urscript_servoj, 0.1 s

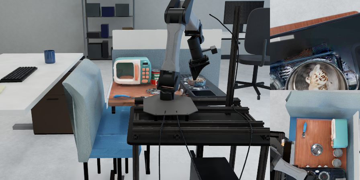R joints -29 105 76 -55 17 71, 298 -177 93, -4 -31 -95, -98 19 -2, 56. Camera -1112 144 446, 96 -1 -29, -1 -100 0
servoj([-0.5099, 1.8289, 1.3278, -0.9516, 0.2923, 1.2390])
rq_move(62)

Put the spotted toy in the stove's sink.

servoj([-0.5169, 1.8769, 1.2974, -0.9082, 0.2946, 1.2292])
rq_move(64)
